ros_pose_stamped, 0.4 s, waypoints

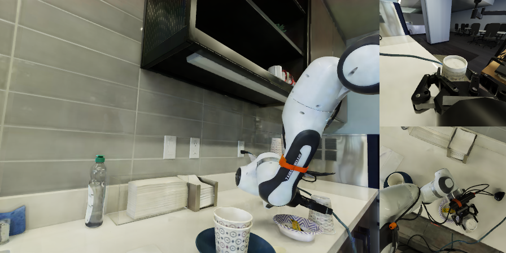R 438 -329 76, -56 -77 -30, -81 59 0, 72. Camera 232 527 295, 76 -65 8, -65 -75 6
pose: {position: {x: 0.4379, y: -0.3285, z: 0.0759}, orientation: {x: 0.367, y: -0.717, z: 0.268, w: 0.528}}
gripper: {position: 0.0724}

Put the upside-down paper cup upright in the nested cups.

pose: {position: {x: 0.4375, y: -0.3277, z: 0.0596}, orientation: {x: 0.367, y: -0.718, z: 0.267, w: 0.528}}
gripper: {position: 0.0730}
